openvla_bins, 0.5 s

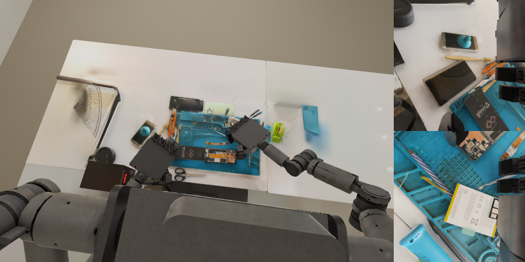R 209 84 1012, 12 55 83, -11 84 -54, 72, tips -106 -35 153, -141 -110 151, -120 -131 152, -51 -80 42, -35 -101 41. L -150 125 888, -25 19 95, -10 -98 17, 76, tips -107 43 150, -142 125 146, -117 143 148, -47 84 40, -29 104 40. Camera 1035, 0 -30 -96

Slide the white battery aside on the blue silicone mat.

149 129 130 128 127 128 110 128 128 128 128 128 128 128 128 128 128 128 128 128 128 128 128 128 128 128 128 128 114 128 128 128 128 128 128 128 128 128 128 128 128 128 128 128
